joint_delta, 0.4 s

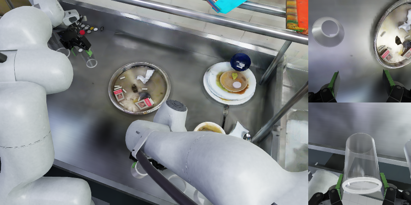R joints 77 12 -25 -136 44 133 13, 231 118 101, -37 21 -90, 5 -97 -25, 68. L joints 20 35 13 -83 -26 109 42, 632 576 192, 6 -31 -95, -2 -95 30, 83. Camera 1 -10 974, 51 18 -84, 33 -94 0

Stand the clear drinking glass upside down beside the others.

R527518491516383469668460 L452584538603580585431499
